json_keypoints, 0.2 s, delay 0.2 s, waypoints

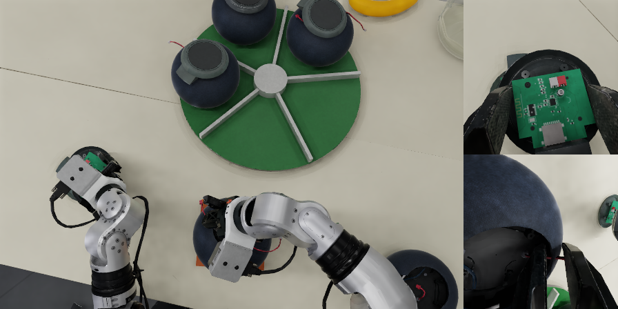R 255 37 130, -4 54 -84, 4 84 53, 11. L 315 286 77, 48 68 -56, 86 -49 15, 60. Camera 140 -23 842, 32 7 -95, 21 -98 0
{"right": {"points": [260.7, -27.1, 231.4, 254.8, 24.0, 121.9, 256.0, 50.2, 138.5]}, "left": {"points": [257.1, 205.0, 144.1, 348.9, 266.9, 82.9, 280.3, 305.7, 71.2]}}

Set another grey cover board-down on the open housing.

{"right": {"points": [242.8, -16.8, 230.6, 273.8, 22.5, 121.2, 283.1, 37.3, 130.9]}, "left": {"points": [234.4, 184.3, 136.8, 342.7, 236.8, 108.3, 301.8, 276.3, 88.9]}}
